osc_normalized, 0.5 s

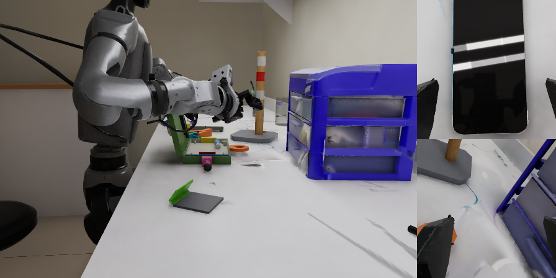R 278 -93 117, 68 68 -26, 72 -57 39, 67. L 193 316 49, 57 -14 -81, -22 -97 1, 79. Camera 85 -795 208, 14 97 -21, 99 -14 0

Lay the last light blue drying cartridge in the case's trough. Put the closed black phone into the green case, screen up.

[-0.073, 0.144, -0.043, -0.331, -0.021, 0.442, -0.71, 0.000, 0.000, 0.000, 0.000, 0.000, 0.000, -0.99]
